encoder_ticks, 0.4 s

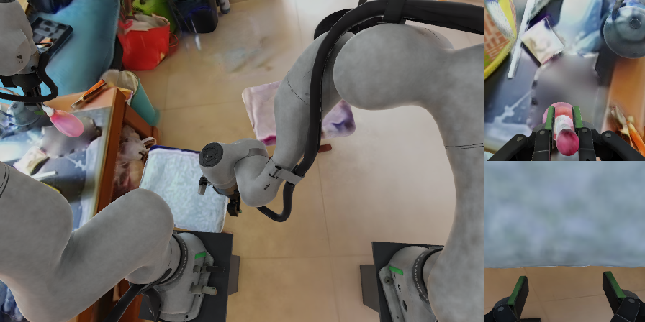R joints 19 66 41 -112 -69 142 22, 215 177 243, -8 -4 -100, 99 -9 -8, 91. L joints 44 15 -4 -116 46 131 -102, 408 781 584, -24 49 -84, 91 41 -2, 26. Camera 4 -5 1130, 37 20 -91, 8 -98 -18
2261,2794,2510,779,1268,3665,2303,91,2546,2223,2008,726,2567,3536,883,26

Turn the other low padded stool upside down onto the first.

2337,2586,2360,593,917,3647,2690,91,2540,2237,2016,709,2589,3560,841,0
